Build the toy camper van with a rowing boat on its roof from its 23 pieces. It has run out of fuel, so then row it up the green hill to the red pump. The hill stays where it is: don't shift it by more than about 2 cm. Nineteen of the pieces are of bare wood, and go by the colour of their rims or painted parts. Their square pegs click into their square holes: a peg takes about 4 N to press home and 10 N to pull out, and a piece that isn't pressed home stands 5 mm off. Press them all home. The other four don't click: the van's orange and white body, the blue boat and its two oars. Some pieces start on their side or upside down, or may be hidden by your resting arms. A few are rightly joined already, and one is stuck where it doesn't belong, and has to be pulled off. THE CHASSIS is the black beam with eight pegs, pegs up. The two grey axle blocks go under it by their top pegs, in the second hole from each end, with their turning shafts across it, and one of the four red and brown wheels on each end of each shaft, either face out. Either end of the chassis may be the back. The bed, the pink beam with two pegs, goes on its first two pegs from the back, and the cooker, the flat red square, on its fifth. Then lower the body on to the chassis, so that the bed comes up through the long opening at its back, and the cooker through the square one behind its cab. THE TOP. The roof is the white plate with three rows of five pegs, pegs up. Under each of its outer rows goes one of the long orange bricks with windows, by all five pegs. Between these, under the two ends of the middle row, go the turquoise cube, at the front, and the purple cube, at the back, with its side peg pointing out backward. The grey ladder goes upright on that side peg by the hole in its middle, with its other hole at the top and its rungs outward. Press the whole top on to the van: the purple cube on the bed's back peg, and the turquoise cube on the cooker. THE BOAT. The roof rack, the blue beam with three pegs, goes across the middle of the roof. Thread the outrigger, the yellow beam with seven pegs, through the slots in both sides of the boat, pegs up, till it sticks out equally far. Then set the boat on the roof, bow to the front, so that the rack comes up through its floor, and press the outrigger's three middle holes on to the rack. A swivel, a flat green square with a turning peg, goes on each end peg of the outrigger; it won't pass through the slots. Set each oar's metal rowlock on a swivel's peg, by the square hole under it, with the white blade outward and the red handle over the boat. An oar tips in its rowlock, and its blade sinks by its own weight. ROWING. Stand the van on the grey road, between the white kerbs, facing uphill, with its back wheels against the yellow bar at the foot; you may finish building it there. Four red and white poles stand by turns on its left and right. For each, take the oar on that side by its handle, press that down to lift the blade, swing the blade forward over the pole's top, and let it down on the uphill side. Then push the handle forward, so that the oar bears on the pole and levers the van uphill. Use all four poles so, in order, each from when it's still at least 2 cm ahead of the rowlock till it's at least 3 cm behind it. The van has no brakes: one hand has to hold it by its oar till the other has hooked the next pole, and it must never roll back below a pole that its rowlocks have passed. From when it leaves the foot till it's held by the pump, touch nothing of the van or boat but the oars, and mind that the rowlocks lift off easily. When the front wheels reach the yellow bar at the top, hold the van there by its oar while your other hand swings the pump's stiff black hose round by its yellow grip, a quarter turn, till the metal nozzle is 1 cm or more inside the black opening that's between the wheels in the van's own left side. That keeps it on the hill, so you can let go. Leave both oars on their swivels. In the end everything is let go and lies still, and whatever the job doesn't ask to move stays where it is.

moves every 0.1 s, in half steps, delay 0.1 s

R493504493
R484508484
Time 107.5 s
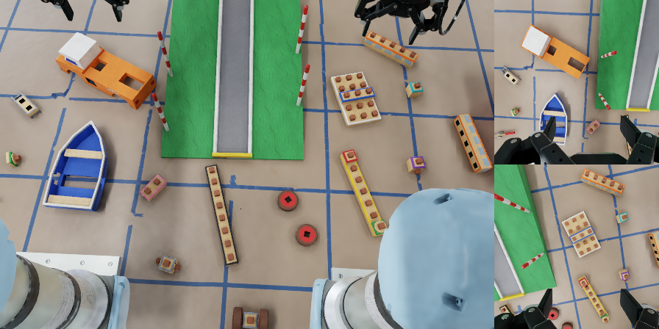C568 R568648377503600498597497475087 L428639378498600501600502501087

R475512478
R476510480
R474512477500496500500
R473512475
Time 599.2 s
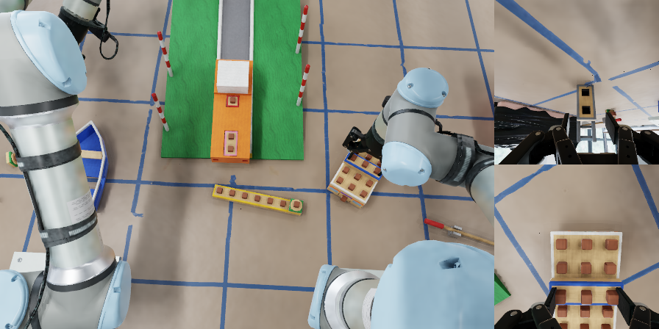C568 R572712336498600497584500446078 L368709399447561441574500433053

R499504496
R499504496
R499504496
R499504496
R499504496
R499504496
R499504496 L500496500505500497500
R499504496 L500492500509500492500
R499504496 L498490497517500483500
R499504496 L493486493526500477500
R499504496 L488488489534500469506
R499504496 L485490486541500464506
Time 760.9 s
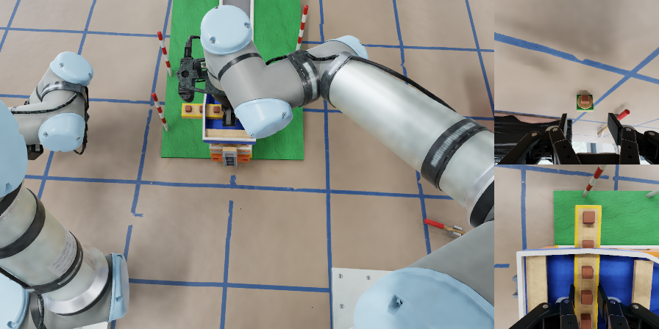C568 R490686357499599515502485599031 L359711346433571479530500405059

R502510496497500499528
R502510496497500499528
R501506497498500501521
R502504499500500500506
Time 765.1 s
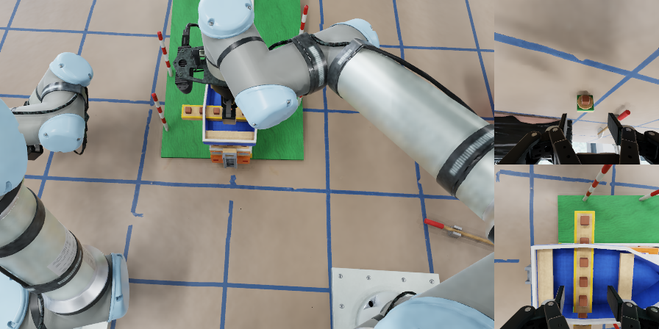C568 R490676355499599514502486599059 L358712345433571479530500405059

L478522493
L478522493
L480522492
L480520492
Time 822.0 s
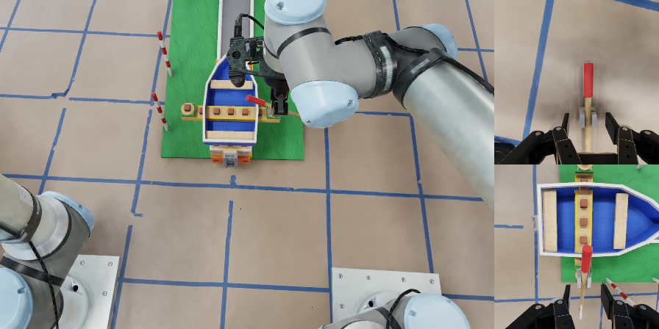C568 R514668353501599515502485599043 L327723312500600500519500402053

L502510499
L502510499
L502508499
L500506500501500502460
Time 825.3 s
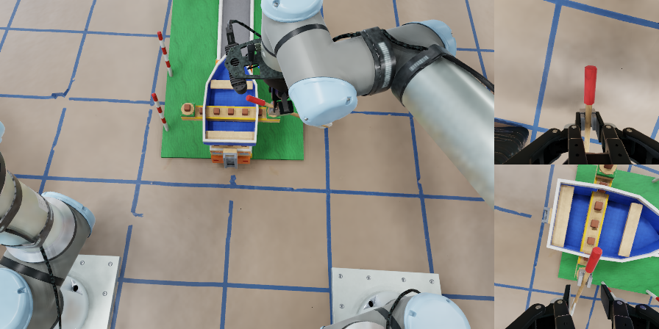C568 R514667353502599514482487597043 L328710312500600500519500402022

R499498503499478496500 L502450499
R499498503498482497500 L502458499
R500498500498482497500 L502458499
R500498500499482496500 L501458502
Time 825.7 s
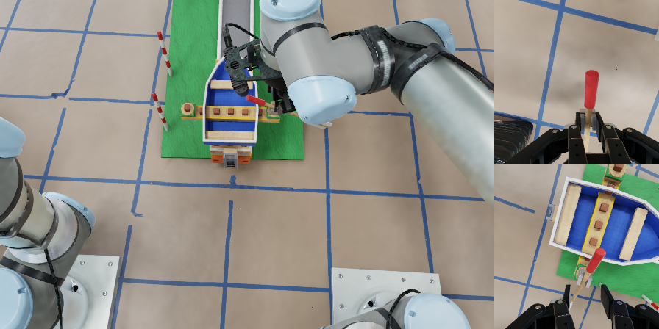C568 R514666353502599514474488596043 L328704312500600500519500402022

R500498500499482496500 L501456502
R498496501499482496500 L502452503
R498496501499480496500 L504452502
R498496501499480496500 L505450504
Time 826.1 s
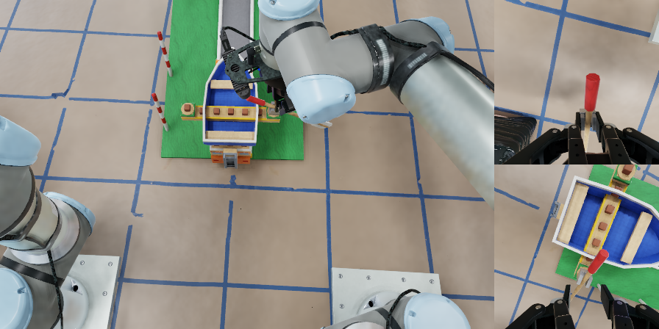C568 R514666353503599513467488594043 L328699313500600500519500402022

R498498501499480496500 L505452504
R498498501499482496490 L509454506
R498498501499482496490 L511454509
R499498503499482496490 L515456511
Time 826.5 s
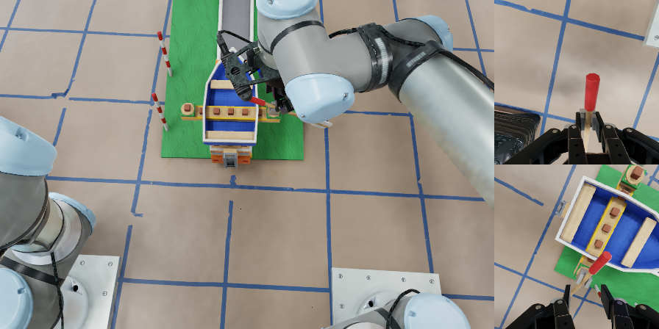C568 R514666353504599513459489591043 L329694313500600500519500402022

R501498502501482497490 L517456515
R501498502501482497500 L519456516
R500496500501482497500 L520456515
R500496500502484496500 L520456515
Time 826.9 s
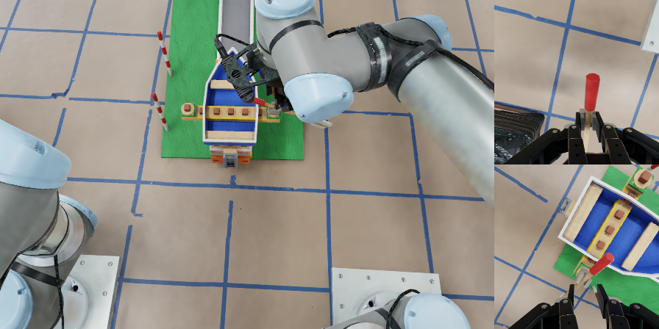C568 R513666353504599513452490587033 L331688315500600500519500402022

R500496500502484496500 L519460513
R500496500502484496500 L521462517
R500498500499484496500 L524464517
R500498500499484496500 L526466521
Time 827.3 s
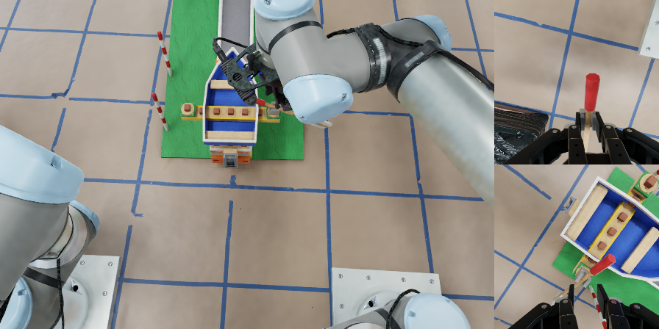C568 R513665353505599514446490584033 L333683317500600500519500402022

R500498500499484496500 L528466519501502502490
R498498501501482497500 L529466521
R498498501502482496500 L529466521
R498498501502482496500 L532466522
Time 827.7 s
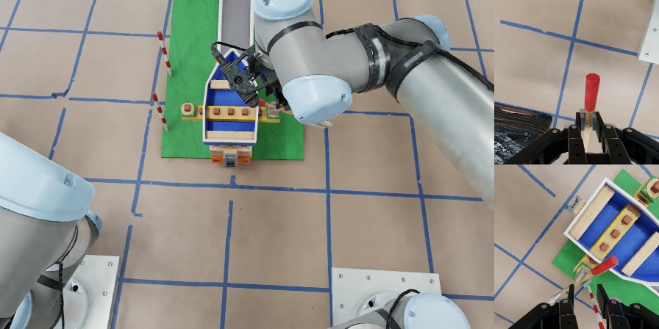C568 R513665353505599514440492580033 L336679319500600500518500402022

R498498501502484496500 L529468521
R500498500501484497500 L531470520
R500498500501484497500 L532472522502502499490
R500498500501484497500 L534474520
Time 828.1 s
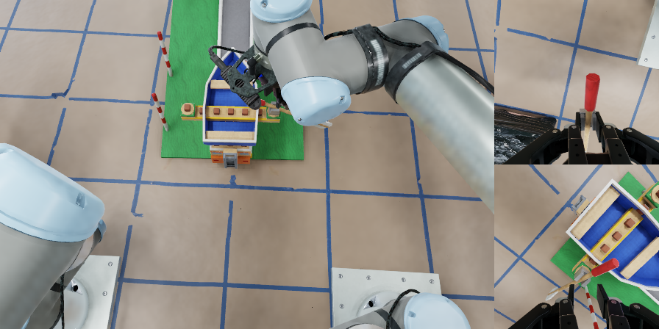C568 R513665353506599515435492575033 L340675321499600501518501402022

R500498500502482496500 L536474521
R500498500502482496500 L538474523
R500498500502482496500 L538474523502502499490
R500498500502482496500 L538474523
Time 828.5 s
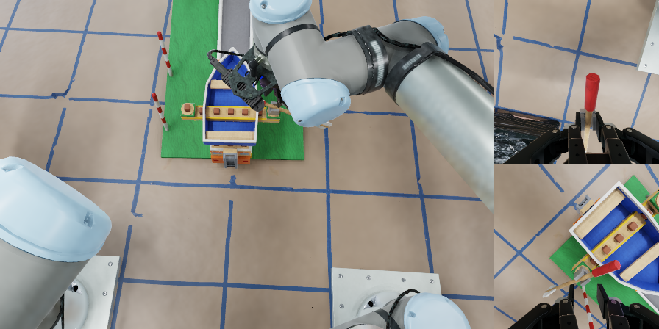C568 R513665353506598516429493570033 L344672324500600501517501401022

R500498500502484496500 L535476522
R500498500502484496500 L536476521503502501490
R500496500501484497500 L536478521
R500496500501484497500 L538478520
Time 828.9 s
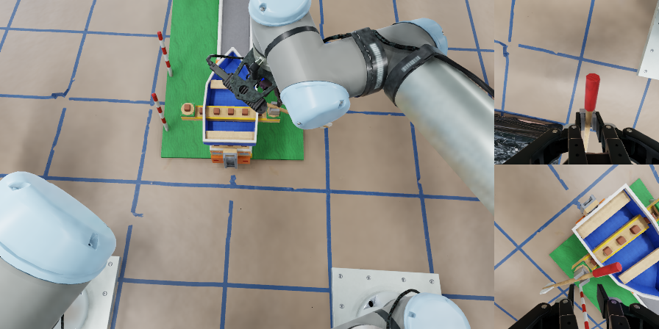C568 R513665353506598517424493565033 L348669327500600502516502401022

R500496500501482497500 L541480520503504501490
R500498500502482496500 L541480520
R500498500502482496500 L541480520
R499498498502482496500 L541480520
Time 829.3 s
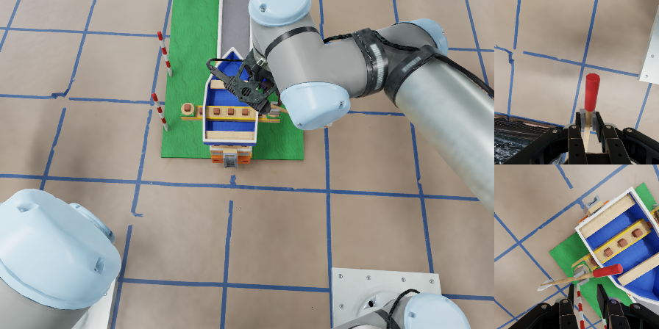C568 R513664353506598518420494560033 L353667329499600503515503401022

R499498498502484496500 L538480520
R499498498503484498500 L540482519
R500498500503484498500 L541482520502502499490
R500498500503484498500 L543484519
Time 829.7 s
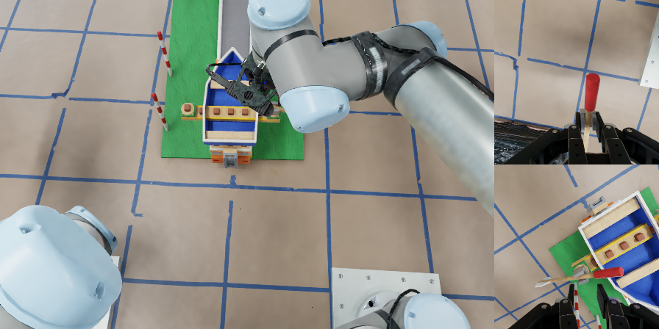C568 R513664353506598519416495554033 L357665331499600503515503401022

R500498500502484496500 L544484518502504499490
R500498500502482496500 L544484518
R500498500502482496500 L544484518
R500498500502482496500 L544484518501504502490
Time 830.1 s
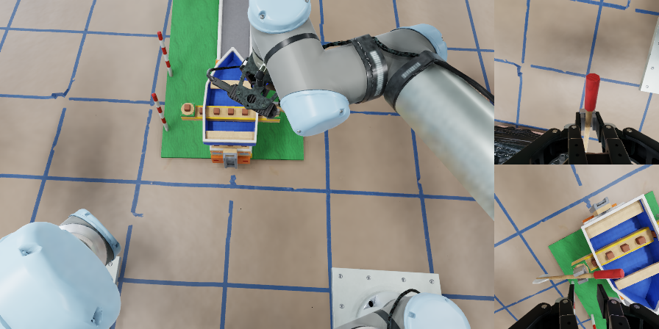C568 R513664353506598521412495548033 L363663334500600504513504401022

R500498500503484498500 L541484517
R500498500502484499500 L543484516
R500498500502484499500 L543486516503502501490
R498498501502484499500 L545486515
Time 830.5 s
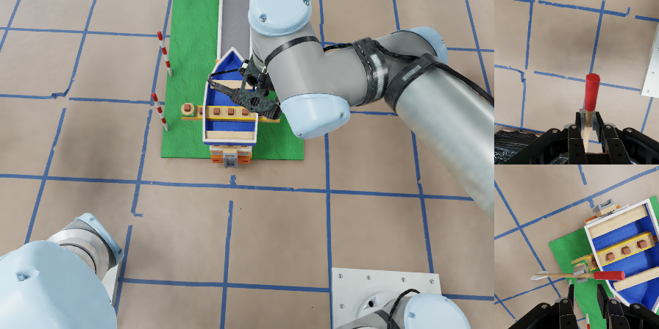C568 R513664353506597522409496541033 L368661336499600505512505401022

R500498500503484498500 L545488515
R500498500503482498500 L546488517502502499490
R500498500503482498500 L546488517
R500498500502482496500 L546486517502504499490
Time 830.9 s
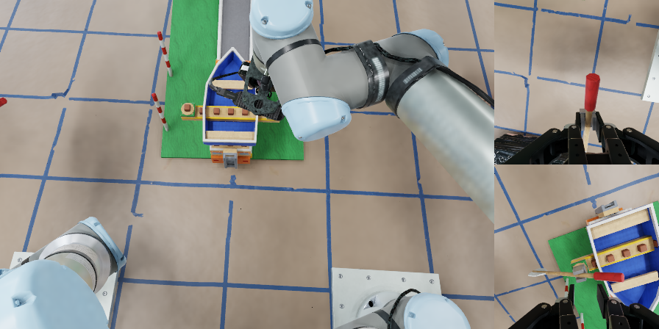C568 R512664353505597523406496535033 L373659338499600506511506401022

R500498500502484496500 L545488515
R500498500503484498500 L544490514
R500498500503484498500 L545490512502504499490
R500498500503484498500 L545492512
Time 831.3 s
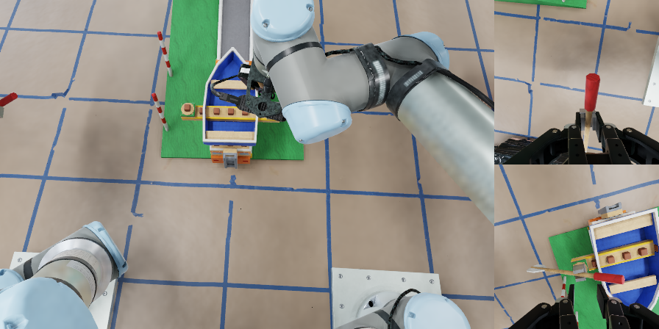C568 R512663353505597525404497527033 L379657340499600506510506401022

R498498501503482498500 L548492513
R497498499503482498500 L548492513
R497498499503482498500 L548492513501502502490
R500498500503482498500 L548492513
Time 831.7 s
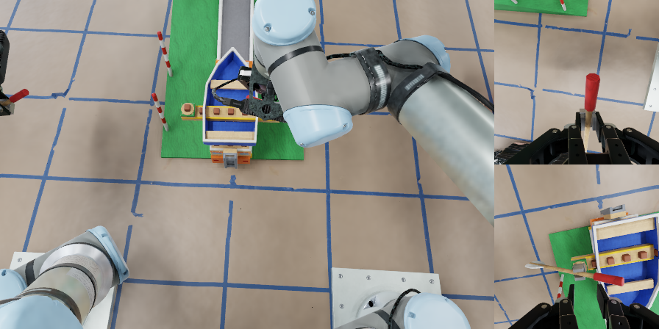C568 R512663353504596526402498521033 L384656341500600507509507401022

R500498500503484498500 L545492512501504502490
R500498500503484498500 L545492512
R500498500503484498500 L544492511
R500498500503484498500 L546494510502502499490
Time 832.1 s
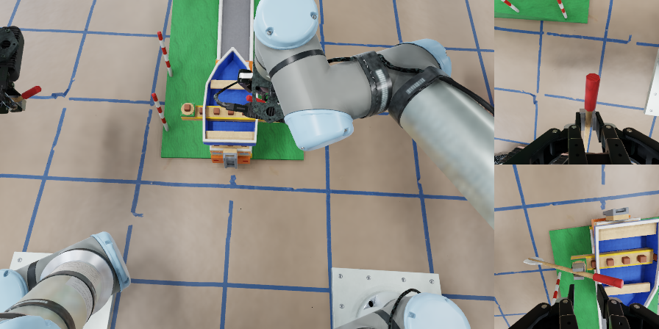C568 R512663353503596528401499514033 L390655343499600507508508401022

R500498500502484499500 L547494511
R500498500502484499500 L547494511502502499490
R500498500502484499500 L548494510
R500498500504482499500 L548494510503504501490
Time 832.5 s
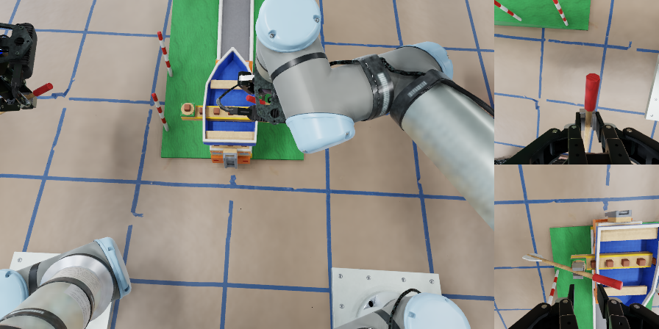C568 R512663353502596529400500507033 L395655344499600508507508401022

R500498500504484499500 L546494510
R500498500504484499500 L546496510
R500498500503484498500 L547496509
R500498500503484498500 L547496509502502499490
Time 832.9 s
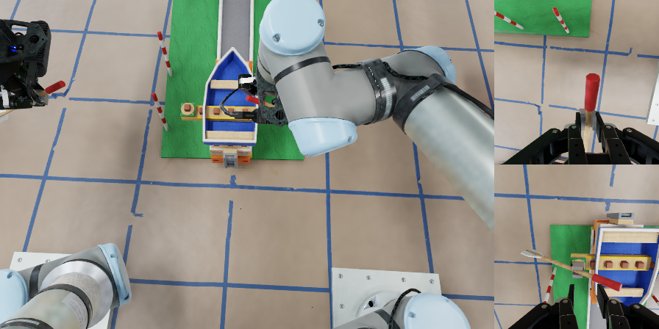C568 R512663353500595530400500500033 L401654345499600509506509401022

R498498501503484498500 L549496507
R498498501504482499500 L549496507502504499490
R498498501504482499500 L549498507
R500498500504482499500 L549498507
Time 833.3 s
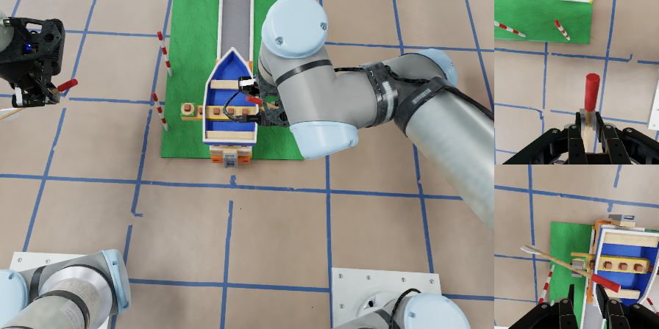C568 R511662353499595531400501493033 L407653346500600510505510401022

R501498502504484499500 L546498507
R501498502503484498500 L546498507503502501490
R501498502502484499500 L548498506
R500498500502484499500 L548500506503504501490
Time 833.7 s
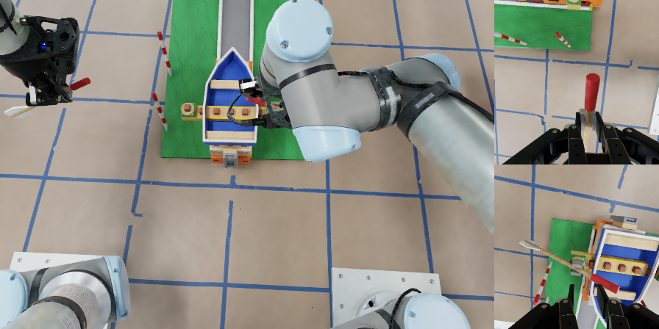C568 R511662353497594533401501486033 L412653346500599510504510401022

R500498500503484501500 L549500505
R500498500504484499500 L549500505
R500498500504482499500 L549500505
R500498500504482499500 L548500503
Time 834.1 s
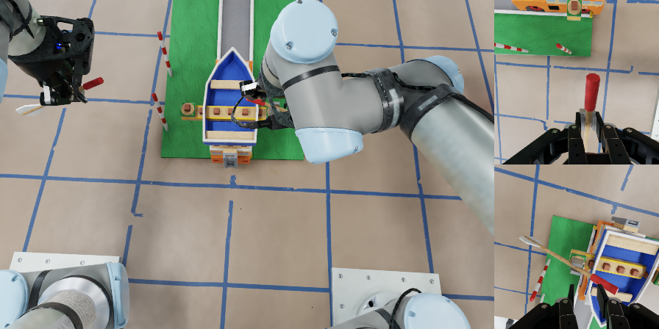C568 R511662353495594533402502479033 L418653347500599511502511401022

R500498500504484499500 L547500504500502500490
R500498500504484499500 L547502501
R500498500504484499500 L547502501503504501490
R500498500503484501500 L547504501
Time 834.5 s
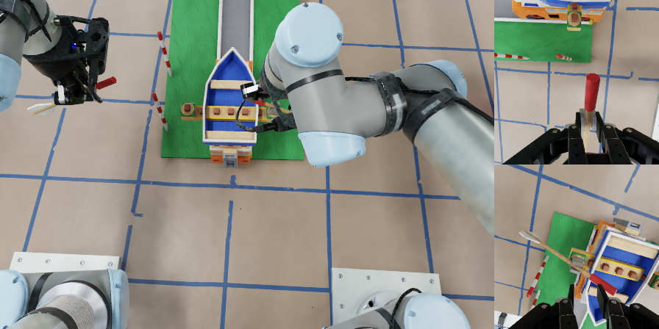C568 R511662353493594535404503472033 L424653347500599512502512401022

R498498501503484501500 L549504500
R498498501503484501500 L549504500
R498498501504482499500 L549504500
R500498500504482499500 L550504502502502499490
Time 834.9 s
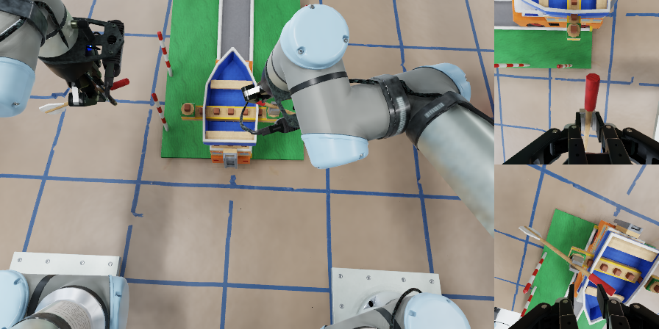C568 R511662353490593535406503466033 L430653347500599513500513401022

R500498500504484499500 L547504501
R500498500504484499500 L547506501
R500498500503484501500 L548506499500504500490
R500498500503484501500 L548508499
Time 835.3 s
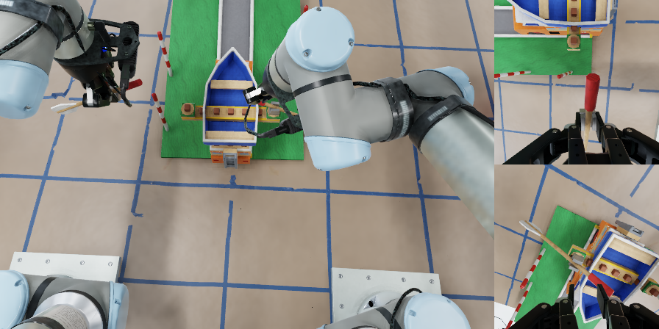C568 R510661353488592536409504459033 L436654347500599513500513401022

R500498500503484501500 L549508497
R500498500504482499500 L549508497503502501490
R500498500504482499500 L549508497
R500498500504482499500 L549508497
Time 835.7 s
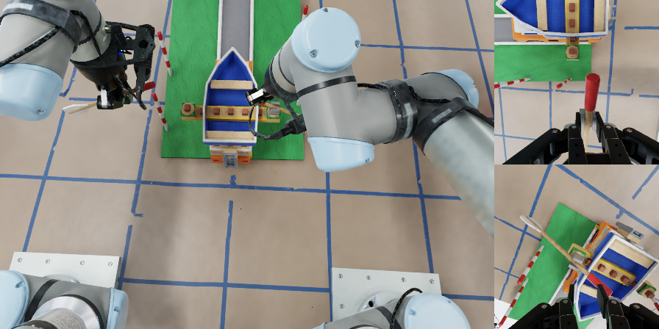C568 R510661353485592536412505453033 L441654347500599514498514401022

R500498500503484501500 L547510497
R498498501503484501500 L545512495500502500490
R498498501504484502500 L545514495
R498498501504484502500 L545514495
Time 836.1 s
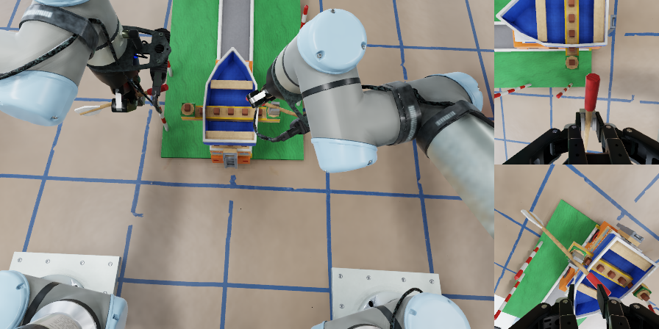C568 R510661353483592536415505447033 L447655346500599515498515401022

R500498500504484502500 L545516495
R500498500506484501500 L545516495
R500498500504482499500 L547518494500502500490
R500498500504482499500 L547518494
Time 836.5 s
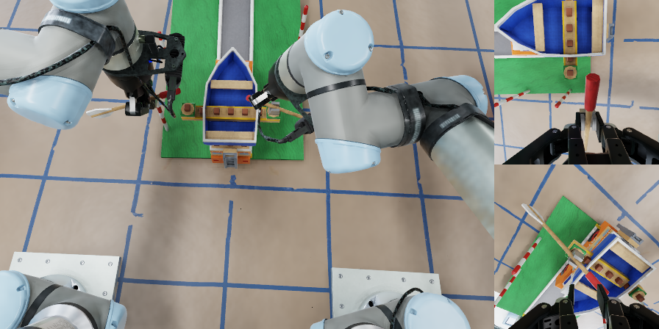C568 R510661353480591537419506441033 L452657346501599514497514401022

R500498500503484501500 L544516496
R500498500503482501500 L541520496
R498498501504482502500 L538522495
R500500500504482502500 L534526496
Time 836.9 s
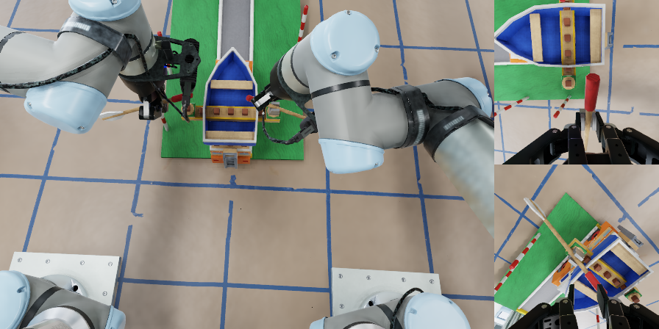C568 R510661353477590536424507436033 L458659345501599515497515401022

R500500500504482502500 L531526496
R500498500504482502500 L528528495
R500498500504484502500 L527526496
R500498500503486501500 L524524496
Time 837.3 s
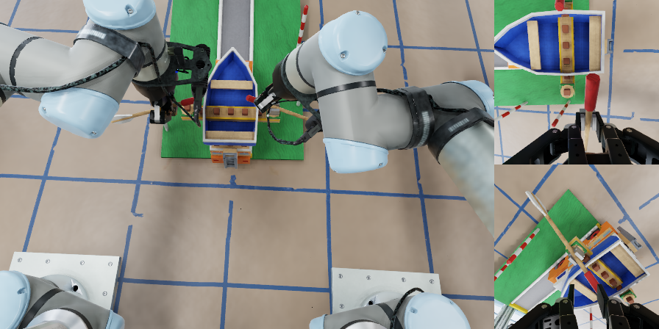C568 R510660353474590536429507430033 L462662344501599515497515401022

R500498500503486501500 L521522495
R500500500503490501500 L515518497
R500500500503488501500 L512518499
R499500498503486501500 L509518499
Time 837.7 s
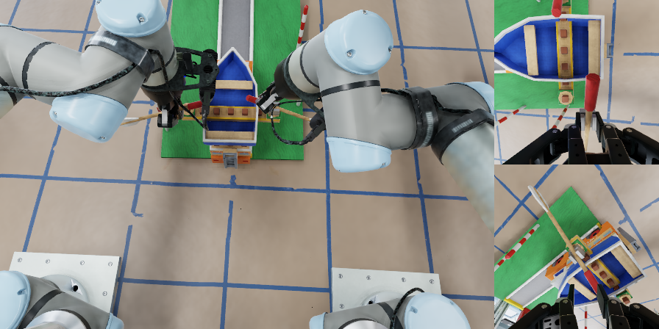C568 R509660353471589535433508426033 L464664344501599515497515401022

R498498501504484502500 L507520500
R498498501504484502500 L506520501
R500498500504484502500 L504518499
R499500498503486501500 L503518501
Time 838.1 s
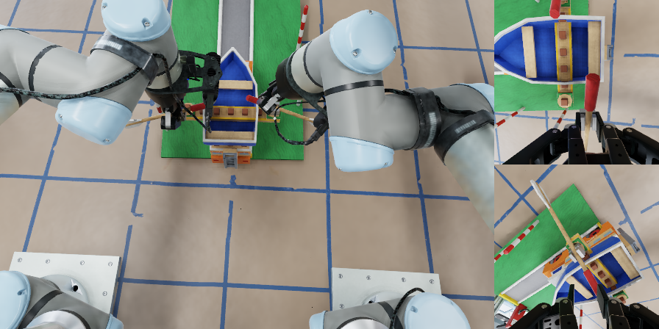C568 R509660353469588535438509422033 L465666344501599515497515401022

R499500498501486502500 L503516501
R499500498501488502500 L503514501
R500500500501488502500 L503514501
R500500500501490502500 L502512499
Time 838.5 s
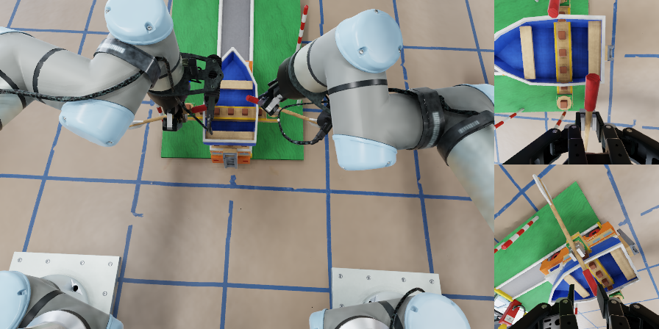C568 R509660353466588534442509419033 L466667344501599515497515401022

R500498500504478502500 L500510500
R497496499508464504500 L500508500
R496496498509452506500 L500506500
R493496497510442508500 L500504500
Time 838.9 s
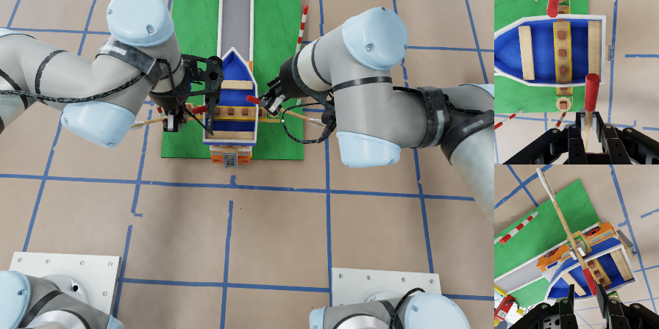C568 R509660353462587532450510414033 L466668344501599515497515401022

R493496497510438510500
R492494498510436510500
R493494500510438510500
R493496500508442511500
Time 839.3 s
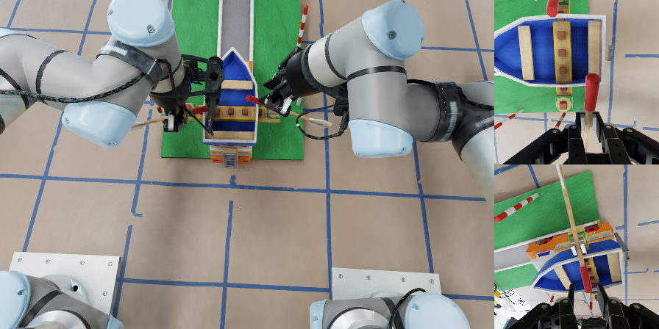C568 R508660352452584524472512405033 L466668344501599515497515401022

R494498502507452510500
R494498502506462508500
R497500502503474505500
R498500501502484503500
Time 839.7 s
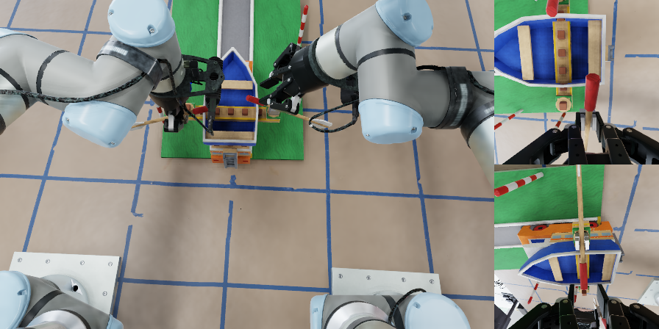C568 R507659352445582516492514401033 L466669344501599514497514401022

R499500503501492502500
hold
hold
hold
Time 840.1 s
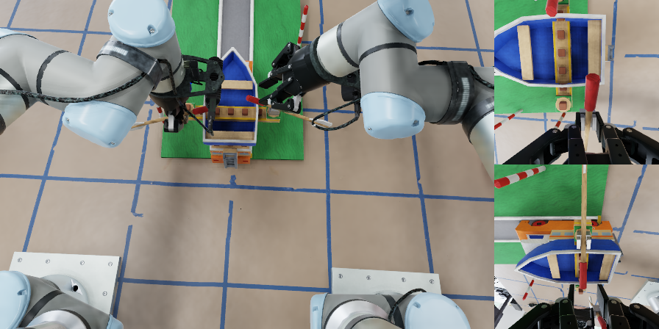C568 R506660352443581513497514401033 L466669344501599514497514401022

hold
L501500512
L500502522
L501502529
L501500533
L501502533
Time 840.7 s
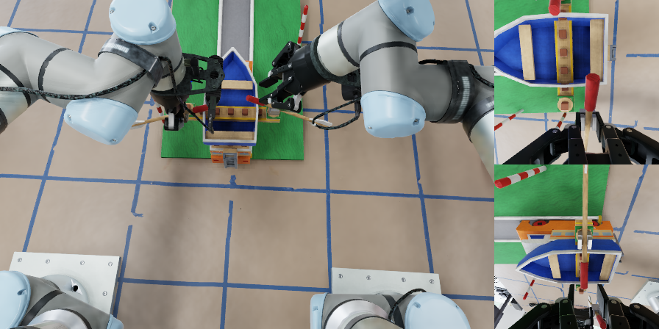C568 R507659352443581513497514401033 L466669346500599514497514401022

L502504530
L502506530502500499490
L501508529
L501508526
